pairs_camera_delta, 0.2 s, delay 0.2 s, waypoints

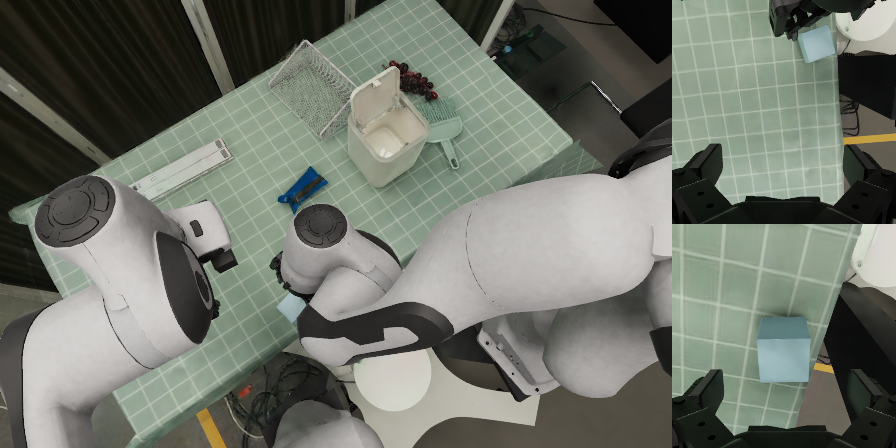R -75 142 843, -17 43 89, 72 67 -19, 85. L -210 88 661, 2 31 95, 46 84 -28, 85. Camera 964, 0 -27 -96

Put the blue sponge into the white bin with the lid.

R: position x=-5 y=+6 z=+8 rotation rx=-0.6 ry=-0.4 rz=-0.3
